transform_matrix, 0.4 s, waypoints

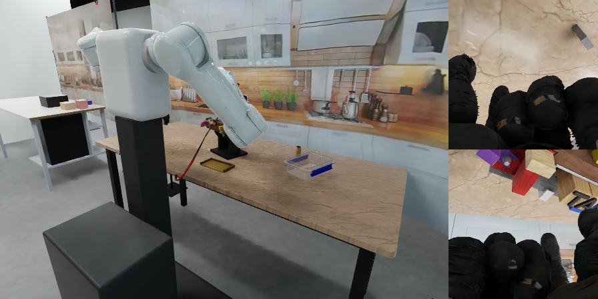R 461 -73 243, 15 50 -85, -96 29 0, 33, tips -11 -127 194, -13 -173 193, 6 -121 124, 17 -127 123, 27 -118 106. L 334 282 155, 14 -29 -95, 55 82 -17, 37, tips -10 114 197, -15 163 201, 3 115 136, 20 117 137, 34 114 113. Camera -528 -766 485, 75 57 -34, 60 -80 0
right matrix: -0.250 -0.956 0.153 0.461 -0.817 0.294 0.497 -0.073 -0.520 -0.001 -0.854 0.243; gripper: 0.033; thumb: -0.011 -0.127 0.194; index: -0.013 -0.173 0.193; middle: 0.006 -0.121 0.124; ring: 0.017 -0.127 0.123; little: 0.027 -0.118 0.106
left matrix: -0.825 0.547 0.142 0.334 0.494 0.820 -0.288 0.282 -0.273 -0.167 -0.947 0.155; gripper: 0.037; thumb: -0.010 0.114 0.197; index: -0.015 0.163 0.201; middle: 0.003 0.115 0.136; ring: 0.020 0.117 0.137; little: 0.034 0.114 0.113

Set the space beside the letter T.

right matrix: -0.251 -0.956 0.155 0.461 -0.817 0.295 0.496 -0.074 -0.520 -0.002 -0.854 0.243; gripper: 0.036; index: -0.013 -0.172 0.193; middle: 0.006 -0.121 0.123
left matrix: -0.967 0.253 -0.004 0.293 0.253 0.967 0.023 0.424 0.009 0.022 -1.000 0.101; gripper: 0.036; little: 0.033 0.114 0.113
